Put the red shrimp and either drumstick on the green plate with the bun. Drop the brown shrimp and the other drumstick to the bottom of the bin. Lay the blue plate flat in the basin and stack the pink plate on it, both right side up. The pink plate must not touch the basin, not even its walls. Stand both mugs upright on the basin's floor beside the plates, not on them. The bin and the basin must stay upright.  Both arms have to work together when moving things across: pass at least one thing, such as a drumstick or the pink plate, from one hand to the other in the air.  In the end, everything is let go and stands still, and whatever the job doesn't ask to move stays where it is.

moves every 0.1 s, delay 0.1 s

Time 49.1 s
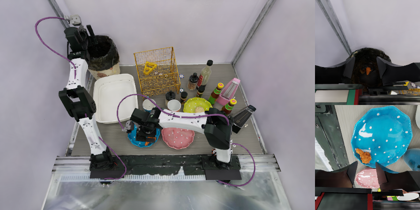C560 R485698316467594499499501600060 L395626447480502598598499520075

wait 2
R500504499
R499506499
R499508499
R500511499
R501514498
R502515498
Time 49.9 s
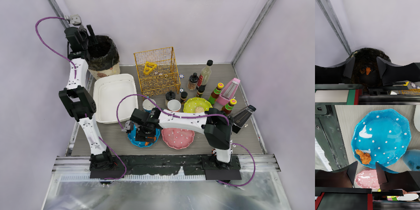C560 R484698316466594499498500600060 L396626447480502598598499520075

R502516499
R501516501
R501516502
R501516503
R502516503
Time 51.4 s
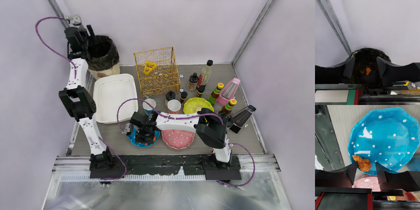C560 R482706316466594499497500600060 L396626447480502598598499520075

R504517503
R504517504
R505516503
R505516503
R505517503
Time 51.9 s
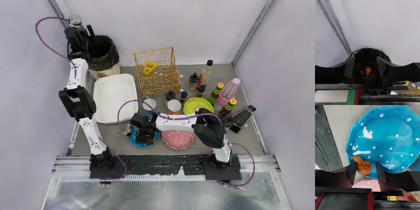C560 R482709316466594499497500600060 L396626447480502598598499520075

R505517503
R505519503
R500500500500500500500
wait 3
R501501502500501500460
R501501502500501500460
R501501502500501500460
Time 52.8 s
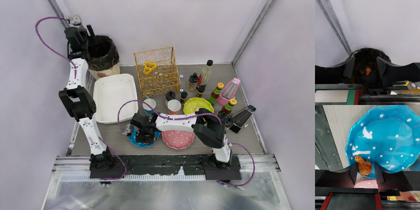C560 R482710316465594499497500600045 L396626447480502598598499520075

R501501502500501500461
R501501502500501500461
R501501502500501500461
hold
hold
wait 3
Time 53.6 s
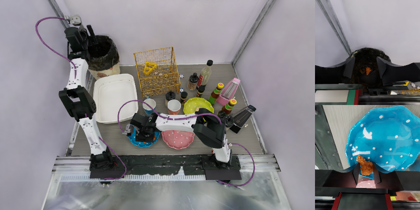C560 R482710316465594499497500600039 L396626447480502598598499520075

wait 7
R501486500 L503502493498499499500
R502472500 L506504485497498498500
R507459504 L509504476495498497500
R511446509501500501490 L513491468496497496500
R508441513503500505490 L513475468500497496500
R514442519504500507490 L514470464501497496500
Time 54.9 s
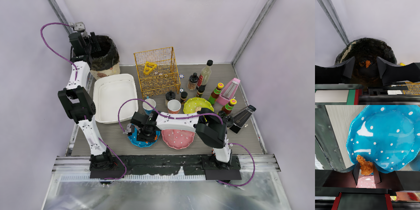C560 R485705316468595498498501600039 L398637442479514597598498522075

R519450522505499507490 L515478461499496495500
R525458524505498507490 L516491458495496493500
R531465524505498506490 L517497458494496492500
R535471522504497505490 L517499458493496492500
R533471522504497505490 L515501458493496492500
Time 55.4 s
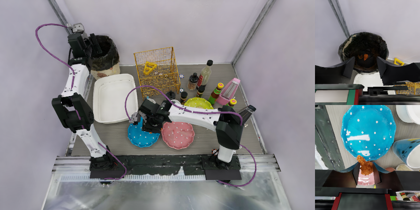C560 R493691326461592504501496600039 L404633429476520595596493525075

R531471522504496505490 L515503458493496492460
R531471521504496505490 L515506458493496492460
R532472520504496505490 L515509459493496492464
R532473520504496505490 L515512461494497492492
R533476520505495505490 L515514462494497492495
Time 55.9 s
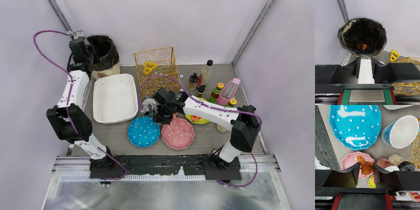C560 R504684335457590509503492600039 L409637415475531592595489529034

R533478520505495505490 L514515462494497492500
R534483520505495505490 L515514462494497492500
R533484521505495506490 L515513463494497492500
R533486521505494506490 L515513463494497492500
R532487521505494507490 L515515463494497492500
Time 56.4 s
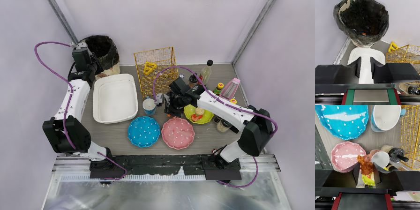C560 R519679346452587514505487599039 L415645399477543587593483533030

R530488521506493507490 L514517462494497492500
R529490520506493507490 L514518462493497492500
R528492521506493507490 L514517463493497492500
R528493522507493507490 L514517464493497492500
R527494523507493508490 L515519463493497492500
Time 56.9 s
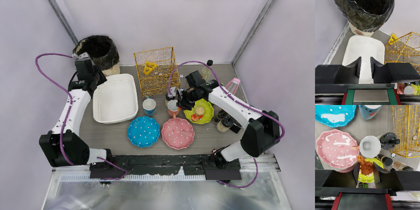C560 R533679355448583517506483598039 L421651386479552583590477537030

R526496524508493508490 L515521462493497492500
R524501524508493508490 L515521462493497492500
R522507525508493508490 L514520463493497492500
R520515523507493507490 L514520464493497492500
R518521523506493507490 L514520464493498492500
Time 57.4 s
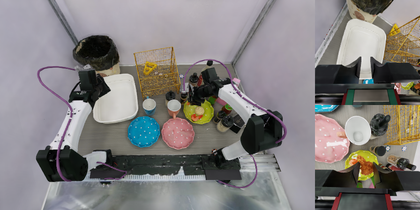C560 R547681364443579522507478597039 L427659372483560578587472540030

R512527519506493506490 L514522463492498491500
R507530516506493506490 L515522462492499491500
R500534512505494505490 L516522462492499490500
R496535510505495504490 L518523462492500490500
R495536510505496504490 L519523462492500490500
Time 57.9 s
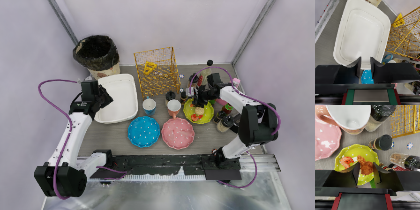C560 R553695368440577521505477597039 L431666358487567573584468544030

R494535510505496504490 L519524463492500490500
R494521511505497504490 L519524463492500490500
R497512507503498502490 L518524462492500490500
R498506502 L518524462492500490500
R498498505502498502490 L518524462492500490500
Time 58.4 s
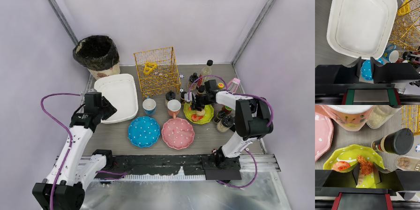C560 R552706369438575522503474597039 L437673345494572569580462547030

R498498504502498502514 L518524462491500490500
R498498503501498501514 L518524461491500490500
R498498503501498501514 L517524461491500490500
R499498502 L517525460491500490500
R498485502 L517525460490500490500
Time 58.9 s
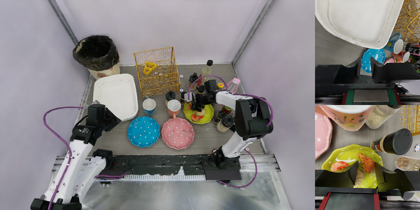C560 R552706369438575523503473596052 L443680333502576565577457548030

R499472502 L517525459490500490500
R499459498498504501500 L517525460490500490500
R500447495496509500500 L516527459489500491500
R501452491494515499500 L516530463490499492500
R502467486490520497500 L515532468490498493500
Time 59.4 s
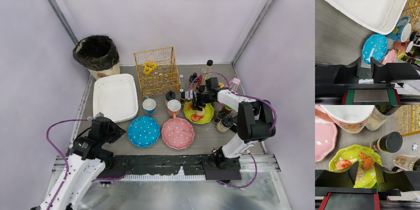C560 R553699368438575523507475597052 L450688318515578561573450546030

R503485480485522497500 L507525480492496496500
R503494478483524497500 L499515490494493499500
R505496477483525498500 L494505498497492501500
R506496476483526498500 L494502500498494502500
R505497473483526499500 L494503499498496502500
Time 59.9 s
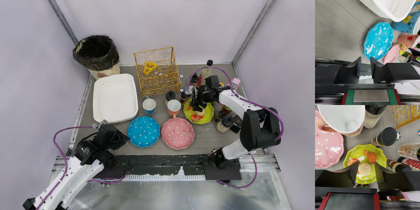C560 R553694364446580526527487595052 L454695312520580556570448549030

R505499473483526500500 L494502499498497502500
R505500472483526501476 L495503498498498502500
R505499473483526502476 L495503498498499503500
R504498473483525503482 L495503498498499503500
R503497473483525503500 L495503498498499503500
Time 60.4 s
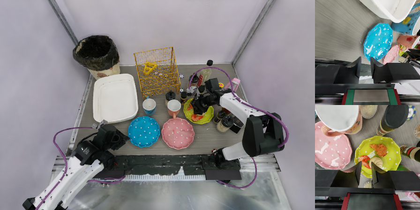C560 R555695355453585525555506583029 L454694312520580556569448550030

R504498473483525504500 L495503498498499503500
R504498473484525505500 L495503498498499503500
R504498473484525506500 L495503498498499502500
R504497473484525507500 L496502499
R504496474485525509500 L498501499
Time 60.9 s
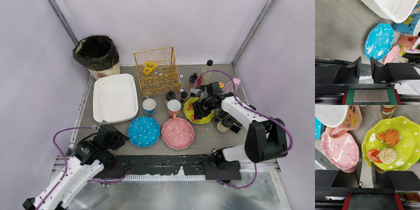C560 R555696347455586522573521565029 L454695311519581556569449551030

R503496474485525510500
R501496473486523512500
R499496476488521512500
R497495481490517511500
R495496485492513510500
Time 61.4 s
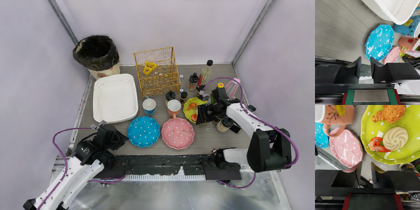C560 R559697337454586522586537536029 L453695312517581556568449552030

R493497489494510509500
R493499489495509508500
R494499492496508507500
R494498496498508507500
R494498498499508507500
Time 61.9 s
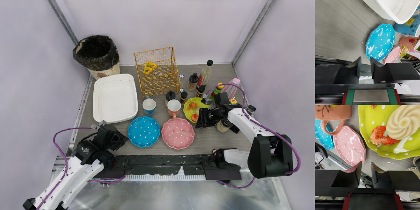C560 R558699332451584521587545522029 L453695311517582555569450553030

R495497499500506506500
R495495502501504505500
R496493505502502504500
R497493505502501503500
R497493504501501503500
